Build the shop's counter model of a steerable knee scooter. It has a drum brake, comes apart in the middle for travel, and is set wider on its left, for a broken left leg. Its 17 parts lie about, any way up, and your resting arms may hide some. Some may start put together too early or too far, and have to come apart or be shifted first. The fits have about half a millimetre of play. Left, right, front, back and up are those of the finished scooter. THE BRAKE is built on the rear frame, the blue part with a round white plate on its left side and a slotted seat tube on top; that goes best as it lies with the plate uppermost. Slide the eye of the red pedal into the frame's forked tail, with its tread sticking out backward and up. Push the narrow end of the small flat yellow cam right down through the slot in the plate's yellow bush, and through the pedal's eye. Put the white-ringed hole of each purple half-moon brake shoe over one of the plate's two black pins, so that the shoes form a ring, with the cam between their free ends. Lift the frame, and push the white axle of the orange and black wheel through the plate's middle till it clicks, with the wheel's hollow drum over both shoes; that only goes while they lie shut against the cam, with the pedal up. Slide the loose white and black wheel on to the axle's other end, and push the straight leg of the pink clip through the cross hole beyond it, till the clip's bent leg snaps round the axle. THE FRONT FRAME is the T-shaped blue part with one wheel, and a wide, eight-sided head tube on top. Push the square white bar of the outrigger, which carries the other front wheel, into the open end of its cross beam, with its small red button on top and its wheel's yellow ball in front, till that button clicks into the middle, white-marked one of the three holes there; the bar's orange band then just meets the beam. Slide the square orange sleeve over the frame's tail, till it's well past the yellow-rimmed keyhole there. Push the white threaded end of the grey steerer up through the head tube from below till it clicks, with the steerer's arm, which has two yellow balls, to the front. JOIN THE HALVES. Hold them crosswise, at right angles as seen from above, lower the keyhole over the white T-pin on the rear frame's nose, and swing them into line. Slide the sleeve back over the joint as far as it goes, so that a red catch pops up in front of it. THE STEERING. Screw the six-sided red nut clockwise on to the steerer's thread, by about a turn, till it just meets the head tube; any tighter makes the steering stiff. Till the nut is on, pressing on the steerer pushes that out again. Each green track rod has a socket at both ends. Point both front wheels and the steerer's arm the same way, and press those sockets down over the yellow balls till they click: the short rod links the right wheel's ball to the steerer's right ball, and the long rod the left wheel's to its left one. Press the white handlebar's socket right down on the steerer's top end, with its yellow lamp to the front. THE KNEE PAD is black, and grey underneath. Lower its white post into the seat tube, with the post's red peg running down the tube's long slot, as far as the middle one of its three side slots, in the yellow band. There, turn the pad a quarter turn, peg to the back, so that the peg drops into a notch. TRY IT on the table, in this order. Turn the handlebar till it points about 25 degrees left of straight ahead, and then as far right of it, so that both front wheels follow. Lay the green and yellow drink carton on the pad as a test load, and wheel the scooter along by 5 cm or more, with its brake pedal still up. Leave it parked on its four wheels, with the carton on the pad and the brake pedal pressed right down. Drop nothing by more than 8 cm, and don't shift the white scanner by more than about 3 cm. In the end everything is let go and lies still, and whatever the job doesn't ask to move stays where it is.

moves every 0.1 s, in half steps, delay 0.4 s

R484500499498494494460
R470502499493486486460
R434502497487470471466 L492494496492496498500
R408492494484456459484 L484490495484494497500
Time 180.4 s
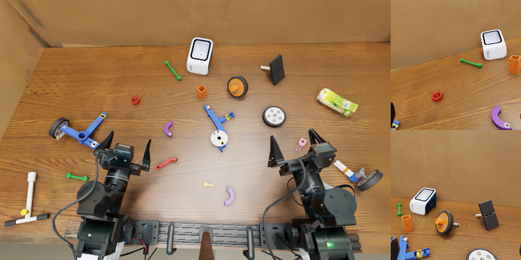C567 R555631303484498599599498516100 L447640309516509598596524482101

R385472492487446449492 L465460490470484491500
R379466492489442444500 L449426484461476486500
R375470492489440442500 L443410481455472482500
R378470496491440444500 L441410483453470478500
R378472498493440446500 L443424485451470478500
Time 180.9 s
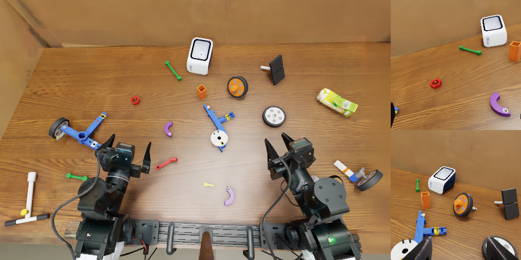C567 R542637303464518592591486539046 L444644307512525596596521483101

R378474500493438446500 L443436487449472478500
R378494498491438448500 L443458487449472480500
R376506500492438452500 L441470489449472482500
R376528496490438456500 L443478489451474486500
R374536498490436458500 L441482491451476488500
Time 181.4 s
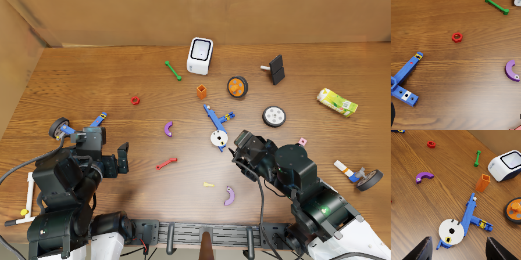C567 R516639300444554563555468577045 L430635299496567574600506501101

R374544496488436459500 L450480496466480494500
R372546498486436461500 L456482500478486499500
R368546498484436463500 L472480501492492504500
R366548500484434463500 L480478505502496506500
R374552500484440469500 L488480505504498506500
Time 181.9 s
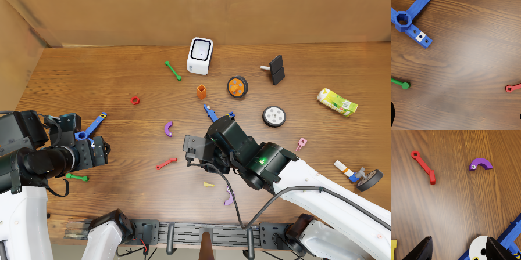C567 R493652299453583528507472596045 L420636294497593536598495520101

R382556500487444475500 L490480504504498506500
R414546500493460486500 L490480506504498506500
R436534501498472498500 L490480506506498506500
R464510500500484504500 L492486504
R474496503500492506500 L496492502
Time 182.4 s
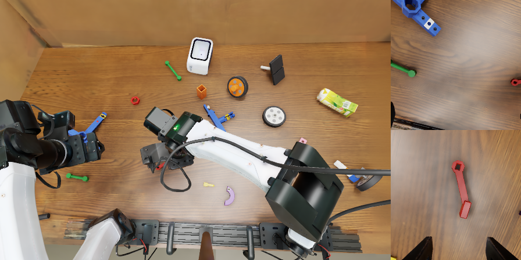C567 R471667297479598497464495593045 L418635294497595531597496523101

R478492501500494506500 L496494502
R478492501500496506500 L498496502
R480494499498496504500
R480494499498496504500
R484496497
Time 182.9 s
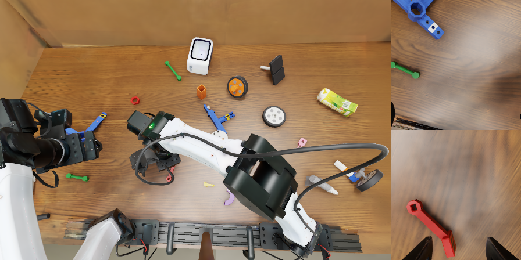C567 R466672298483598494455497589045 L417633294495595532597498523101

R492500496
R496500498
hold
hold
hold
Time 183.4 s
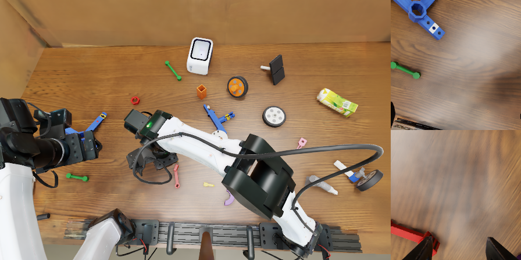C567 R463671298481598494453497588045 L417633294494594533597498524101

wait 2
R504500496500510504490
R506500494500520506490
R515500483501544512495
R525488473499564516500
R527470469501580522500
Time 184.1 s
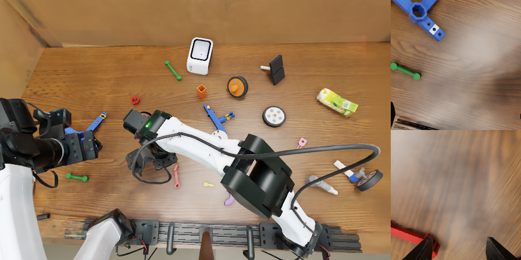C567 R462671298480598494453496588040 L417633295494594533597498524101

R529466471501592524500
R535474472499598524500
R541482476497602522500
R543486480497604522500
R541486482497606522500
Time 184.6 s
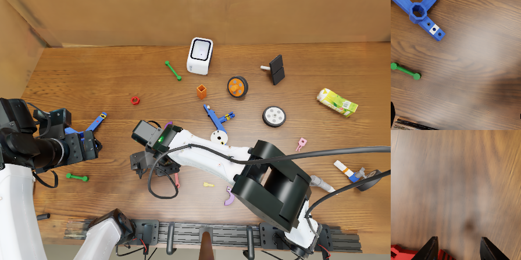C567 R464673293467594503485492598036 L417633295494594533597498524101

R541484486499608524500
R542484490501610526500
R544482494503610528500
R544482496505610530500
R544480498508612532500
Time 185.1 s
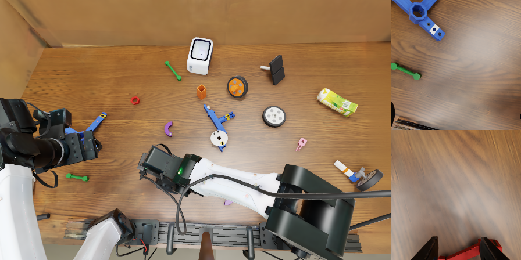C567 R468673285461590521540497592036 L417633295494594533597498524101

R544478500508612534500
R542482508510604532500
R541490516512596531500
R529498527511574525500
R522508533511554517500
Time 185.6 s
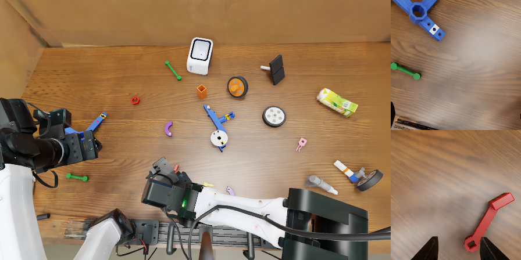C567 R472673278469586541584505554036 L417633295494594533597498524101

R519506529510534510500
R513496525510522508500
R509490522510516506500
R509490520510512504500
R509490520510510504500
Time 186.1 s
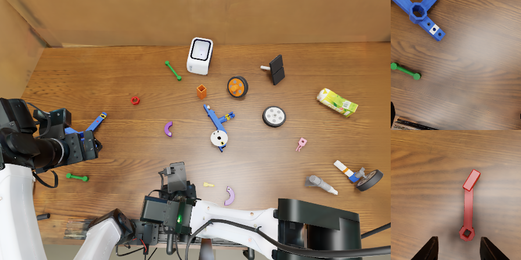C567 R475675278479583552597514518036 L417633295494594533597498524101

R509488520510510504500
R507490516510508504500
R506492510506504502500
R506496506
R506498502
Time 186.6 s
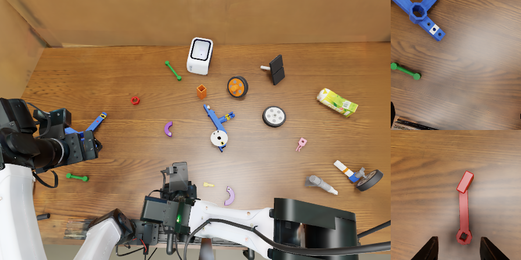C567 R475675279479581554598516514036 L417633295494594533597498524101

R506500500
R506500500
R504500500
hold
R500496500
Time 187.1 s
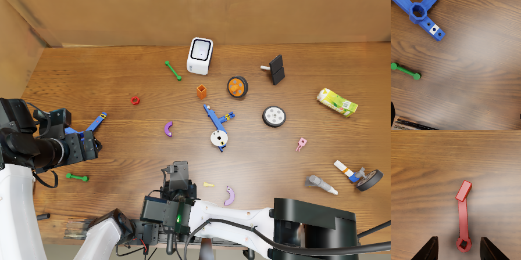C567 R476674280480580557598516512036 L417633295494594533597498524101

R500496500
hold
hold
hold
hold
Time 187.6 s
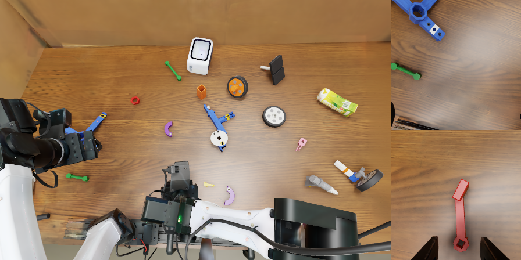C567 R476674280480580557598516512036 L417633295494594533597498524101

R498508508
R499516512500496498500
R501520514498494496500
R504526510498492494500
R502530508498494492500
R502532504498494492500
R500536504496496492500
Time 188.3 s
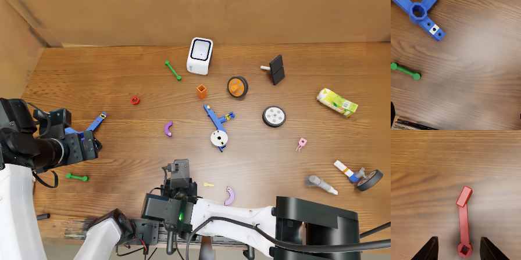C567 R475674282478578558598518512036 L417633295494594533597498524101

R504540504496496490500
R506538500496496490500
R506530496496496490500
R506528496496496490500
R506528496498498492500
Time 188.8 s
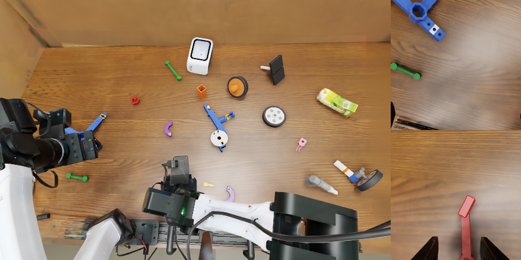C567 R475675285476578558597519514036 L417633295494594533597498524101

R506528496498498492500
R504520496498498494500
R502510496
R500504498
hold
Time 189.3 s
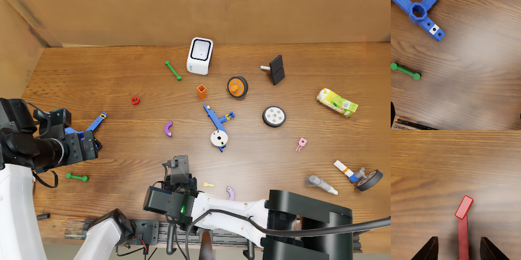C567 R475678285478579557597517515036 L417633295494594533597498524101

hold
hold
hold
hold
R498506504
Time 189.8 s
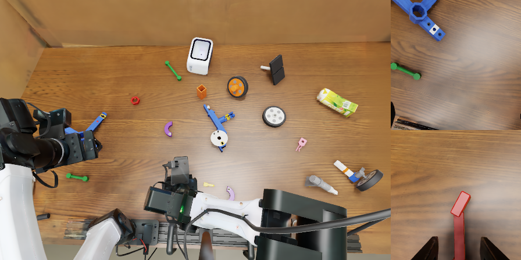C567 R475679285478580556598516515036 L417633295494594533597498524101

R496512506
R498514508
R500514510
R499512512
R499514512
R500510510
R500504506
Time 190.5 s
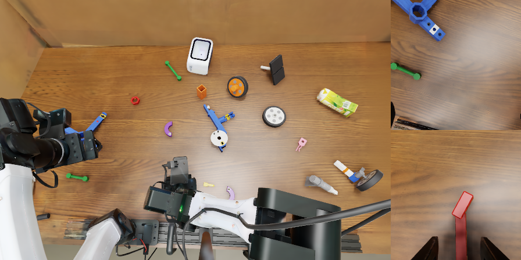C567 R475681285478580556597516516036 L417633295494594533597498524101

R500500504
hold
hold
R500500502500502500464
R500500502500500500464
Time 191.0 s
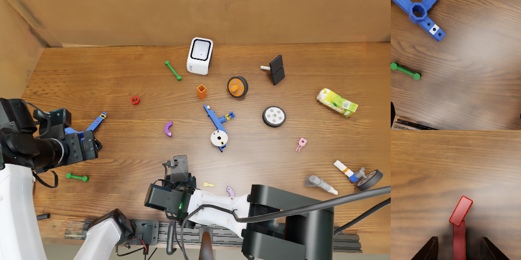C567 R475683287478580556598516516036 L417633295494594533597498524101

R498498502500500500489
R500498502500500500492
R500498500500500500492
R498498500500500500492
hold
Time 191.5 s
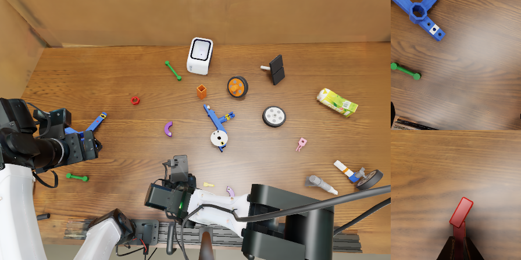C567 R475683287478580556598516515009 L417633295494594533597498524101

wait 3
R498484502502498500492
R498470504502496500492
R497452518514480505492
R490434533527466513492
R492434546541446514492 L514504507498506494460
R500448550550434508492 L529508515497510488460
R510466548556424499492 L562518535495520474468
R510474542558420493492 L595526553494530462486
R500476534558416493492 L617528566494538452493
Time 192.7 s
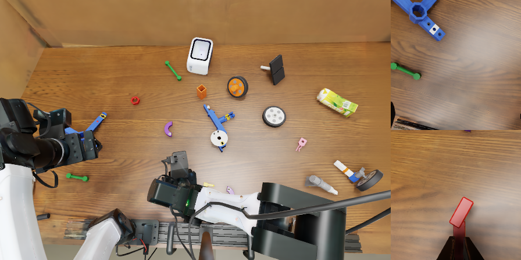C567 R472676292463570562593523529009 L417633295494594533597498524080

R491484526558412493492 L628526572495538446500
R489498519558408491492 L634522574495540444500
R485498513558406495492 L638518573497540442500
R478488507558404501492 L634516570499536446500
R470472507559402509492 L627516566499532448500
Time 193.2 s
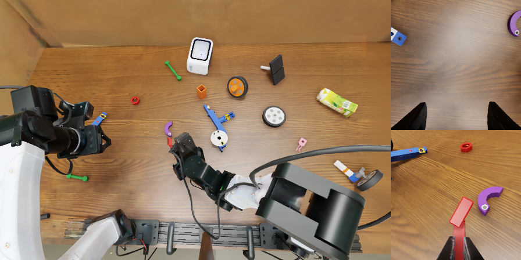C567 R474666309432538563571511570009 L432640303518595525598480506048

R464454510561402515492 L600512547500524460500
R468452506561402519492 L574508534501516472500
R476458491551418516492 L545496520503508482500
R483470481539432512492 L531492513499504486500
R489480471524454509492 L520492507500502490500
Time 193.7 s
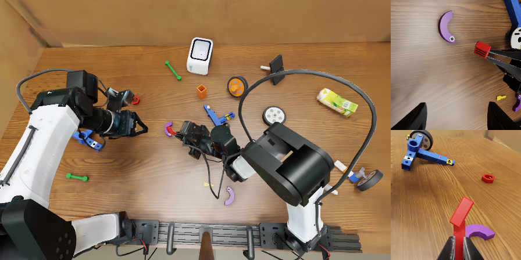C567 R475666321408521534531483594009 L455649316549586513587452486048

R491484472514470507492 L518494507500504492500
R495490478508482504492 L516494507500504492500
R495490488506488504492 L516494505500504492500
R494490492504492504492 L512492507502504494500
R496490494502494502492 L508490508
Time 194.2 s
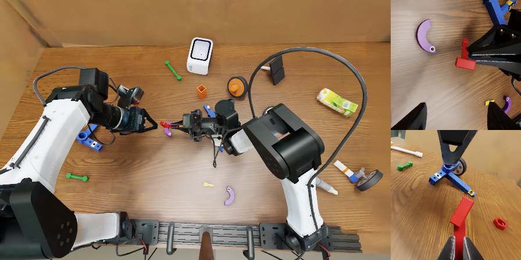C567 R472662323401510504500463593009 L459649317554583513584448485048

R496492496 L504492506
R496494498 L502496504
R496496500
R498498498
hold
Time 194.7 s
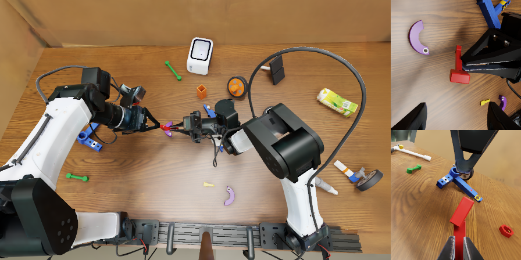C567 R472661322400509500496461592009 L461649318557581512582445483048

hold
L504510502498500502500
L512518503
L520530505494502502500
L520538503492500502500
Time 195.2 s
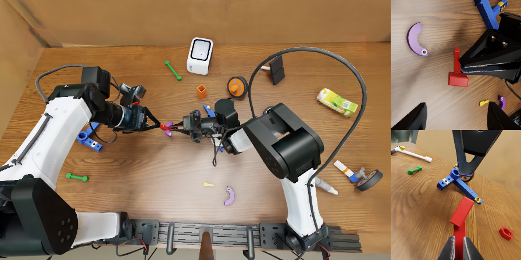C567 R471661322400508499496461592009 L461649318557581513582445483048

L518542499490498504500
L510534492490496504500
L505536486488496505500
L501538486490496504500
L501540484490496504500
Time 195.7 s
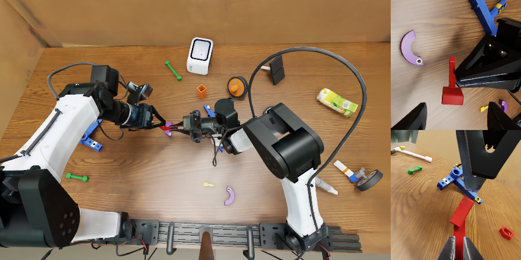C567 R471661322400508499496461592009 L466652322558581512581445479048

L503540482488496505500
L501536482490496504500
L501536484490496506500
L499536484490496506500
L497532484490496506500
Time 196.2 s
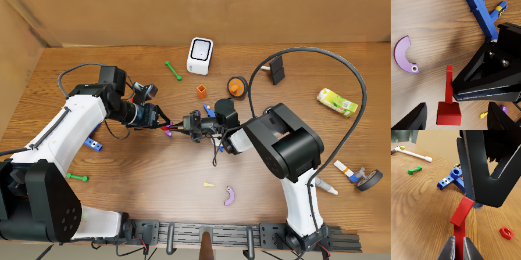C567 R471661322400508499496461592009 L468654322558581512581445480048

L493530482490496504500
L491526482490496504500
L491524482490498504500
L491524482492498504500
L491522482492498504500
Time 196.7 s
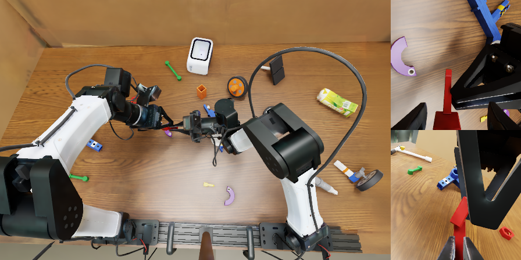C567 R471661322400508499496461592009 L470657323558581512581445480048

L491518486494498504500
L494510492
L496506496
L496502498
hold
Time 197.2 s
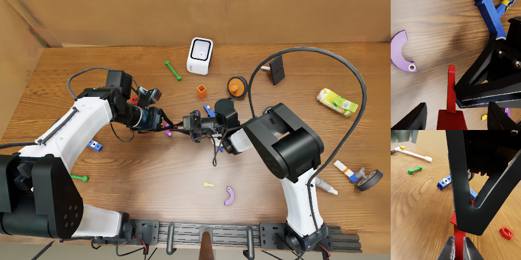C567 R471661322400508499496461592009 L469659321557582509582445482048

hold
L500498500500500500460
L502498500500500500460
L502498500500500500481
L500498500500500500485
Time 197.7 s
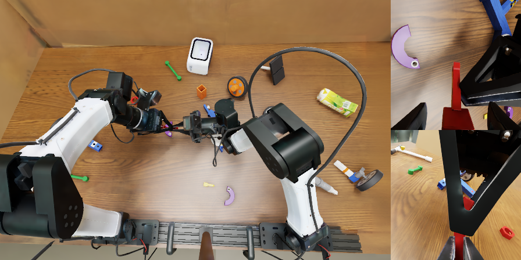C567 R472661322400508499496461592009 L469660320556583509582446483048

L500498500500498500485
L500498500500500500485
hold
hold
hold
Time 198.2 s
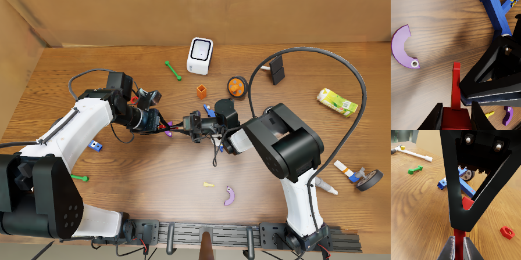C567 R472661322400509499496461592009 L469660320556583509583446483021

hold
R500498502502500502514
R500498502502500502511
R500498500500500502508
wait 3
R504498494
R507492488
R517490489
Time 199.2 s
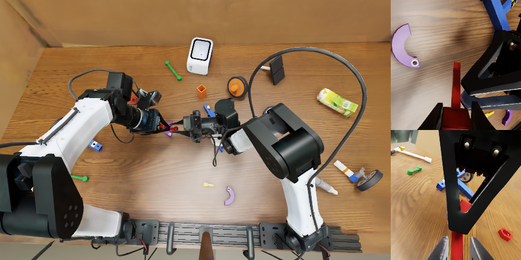C567 R471660322400508499496460591020 L469660320556583509583446483021

R526488495
R532496500
R538500504
R534502502
R528498501
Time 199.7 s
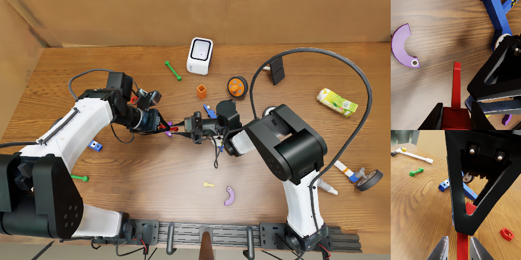C567 R473659320400508499496461592020 L469660320556583509583446483021

R522498497504494500500
R520498497504494500500
R522500499504494500500
R522504499
R520506499
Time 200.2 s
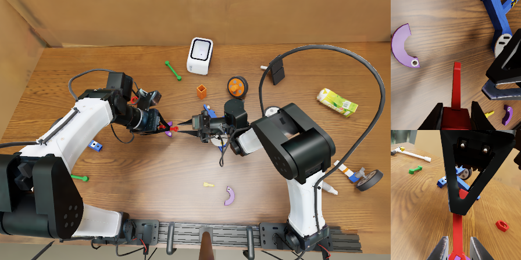C567 R479659322400508501498462592020 L469660320556583509583446483021

R514504495
R510504496
R508504494
R508504496
R508504496
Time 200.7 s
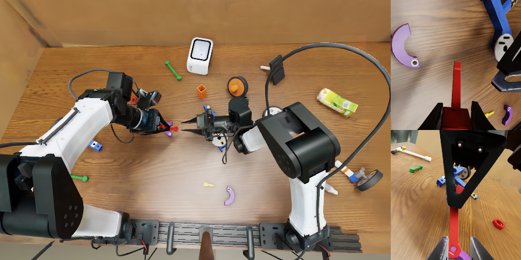C567 R481659322400508500497460592020 L469660320556583509583446483021

R508504498
R506502498
R502502498
hold
hold
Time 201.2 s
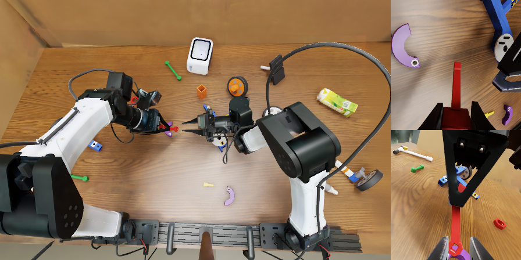C567 R482659322400508499496461592020 L469660320556583509583446483021

hold
hold
R510504506498500490536
R521506511497500480536
R541496526508496462517
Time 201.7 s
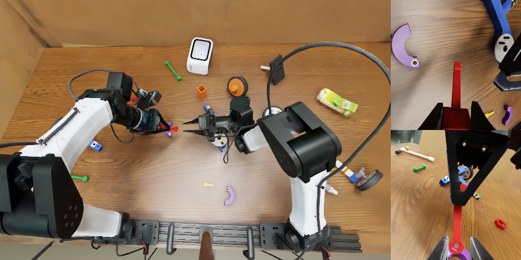C567 R482659322400508498495460592020 L469660320556583509583446483021

R554482543524488449500
R561468565545480444500
R564474581559472439500
R570498583555470429500
R576520582546470422500
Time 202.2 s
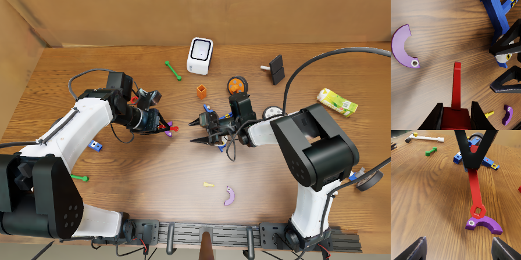C567 R491666319406533491488493599054 L469660320556583509583446483021

R584544578532472414500
R594558572520476409500
R589564566514480413500
R583566562512484419500
R558566545509488439500
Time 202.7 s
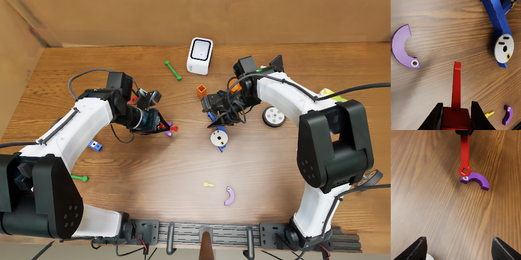C567 R504659330432572486467487593054 L469660320556583509583446483021

R536562530506492458500
R517544517505494474500
R503530512503494486500
R496522510502496492500
R494520506500496494500
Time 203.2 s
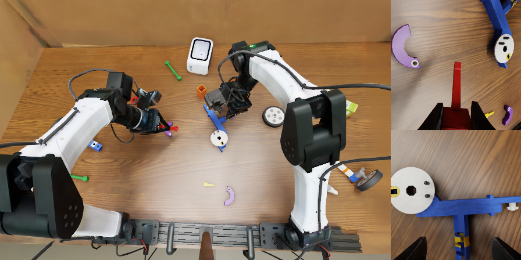C567 R518668339470594485457500590054 L469660320556583509583446483021

R492520506500496494500
R492520508500496496500
R492516506
R496510504
R498502504
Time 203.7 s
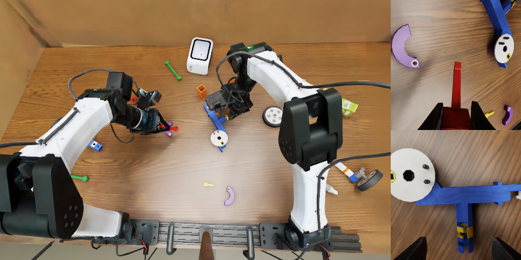C567 R520669339474596486456502590054 L469660320556583509583446483021

hold
hold
hold
hold
R498512500502498500491
